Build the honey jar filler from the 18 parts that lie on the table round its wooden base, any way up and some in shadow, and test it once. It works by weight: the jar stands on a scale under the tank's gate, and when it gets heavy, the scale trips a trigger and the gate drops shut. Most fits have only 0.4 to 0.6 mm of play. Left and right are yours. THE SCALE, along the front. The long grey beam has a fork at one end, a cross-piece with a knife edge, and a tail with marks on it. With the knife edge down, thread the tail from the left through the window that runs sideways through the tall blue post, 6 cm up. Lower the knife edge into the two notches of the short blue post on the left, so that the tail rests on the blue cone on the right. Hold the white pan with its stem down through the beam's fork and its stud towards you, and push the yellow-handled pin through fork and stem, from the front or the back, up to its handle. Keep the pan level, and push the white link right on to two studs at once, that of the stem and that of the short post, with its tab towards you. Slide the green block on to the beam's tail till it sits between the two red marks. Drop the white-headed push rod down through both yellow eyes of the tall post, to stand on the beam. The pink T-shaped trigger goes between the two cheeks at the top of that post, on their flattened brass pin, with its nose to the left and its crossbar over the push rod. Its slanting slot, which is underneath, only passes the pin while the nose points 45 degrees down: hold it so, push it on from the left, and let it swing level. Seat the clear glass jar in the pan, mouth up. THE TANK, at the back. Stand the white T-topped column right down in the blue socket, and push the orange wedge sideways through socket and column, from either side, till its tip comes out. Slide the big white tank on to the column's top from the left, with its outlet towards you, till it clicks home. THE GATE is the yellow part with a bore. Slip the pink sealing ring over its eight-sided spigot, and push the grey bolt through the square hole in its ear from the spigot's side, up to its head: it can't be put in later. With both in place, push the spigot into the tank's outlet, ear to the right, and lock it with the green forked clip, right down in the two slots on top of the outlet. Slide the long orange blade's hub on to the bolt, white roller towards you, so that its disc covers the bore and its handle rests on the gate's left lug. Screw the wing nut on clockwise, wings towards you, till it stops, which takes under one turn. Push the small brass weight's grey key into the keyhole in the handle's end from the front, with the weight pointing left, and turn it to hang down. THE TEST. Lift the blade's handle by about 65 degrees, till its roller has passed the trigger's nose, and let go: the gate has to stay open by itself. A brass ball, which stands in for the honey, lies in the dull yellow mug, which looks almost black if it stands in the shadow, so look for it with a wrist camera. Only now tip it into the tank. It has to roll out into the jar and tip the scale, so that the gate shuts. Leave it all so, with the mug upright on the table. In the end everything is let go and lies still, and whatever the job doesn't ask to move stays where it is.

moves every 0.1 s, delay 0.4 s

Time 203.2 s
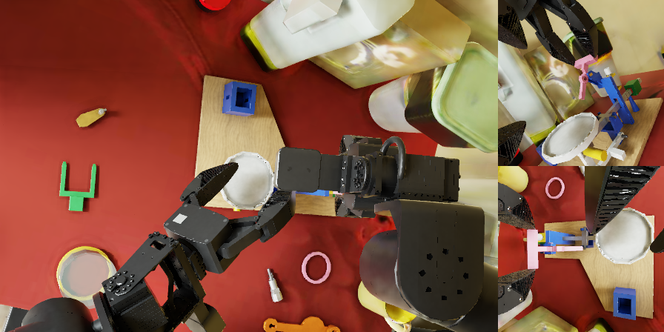C569 R605676247527596501509497600054e635594188 L575671251574527561451584522092e447646179

hold
R501500500
R502500500
R503500500
R503500500
R504500500
R500500500
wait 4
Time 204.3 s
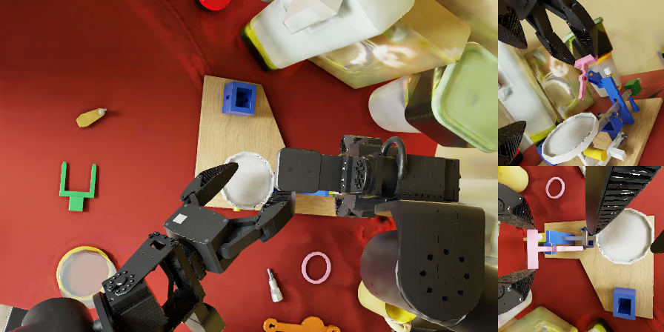C569 R605676247527596501509497600054e635594188 L575671251574527561451584522092e447646179

R499500500
R498500500
R497500500
R497500500
R497500500
R498500500
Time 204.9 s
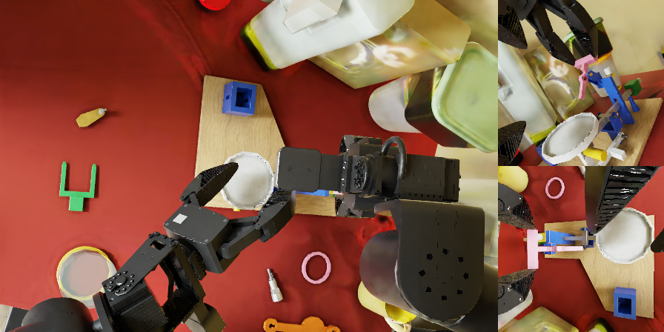C569 R605676247527596501509496599054e635594189 L575671251574527561451584522092e447646179

R498500500
hold
hold
hold
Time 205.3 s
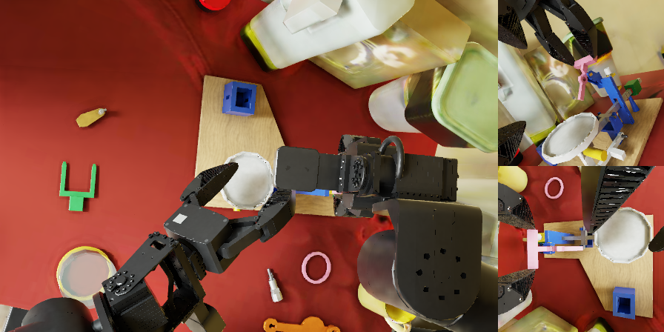C569 R604676247527596501509497600054e634594189 L575671251574527561451584522092e447646179

hold
R499499501
hold
R500499501
R501499501
R502499500
R502499500
R502499500
R502499501
R503499501
R503499500
R503499500
hold
Re498496501
R502500501e498495500
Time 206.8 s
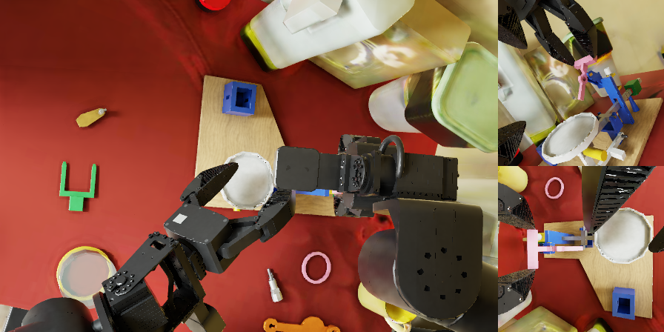C569 R605676247527596501509497600054e635593189 L575671251574527561451584522092e447646179

R503500501
R503501500
R504501500
R505501500
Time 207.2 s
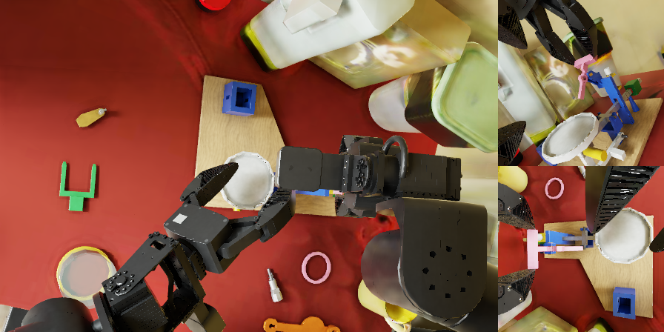C569 R605676247526596501509497600054e635593188 L575671251574527561451584522092e447646179

R505500500
R500500500
hold
hold
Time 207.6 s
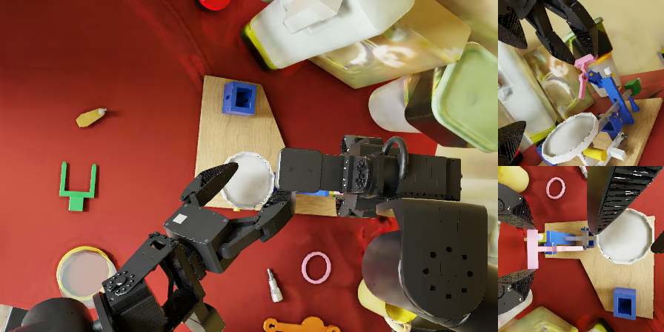C569 R605676247527596501508497600054e635592188 L575671251574527561451584522092e447646179

hold
R501500500
R502500500
R503500500
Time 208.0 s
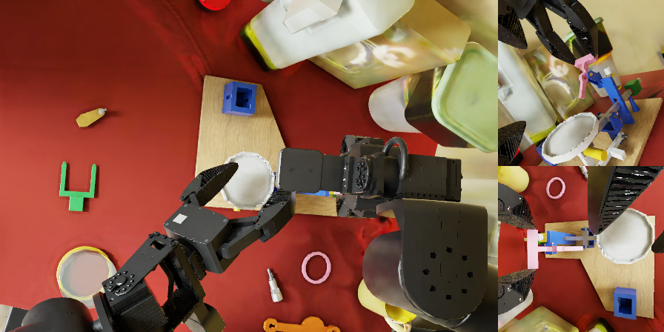C569 R605676247527596501509497600054e635592188 L575671251574527561451584522092e447646179

R503500500
R504501500
R505501500
R506501500
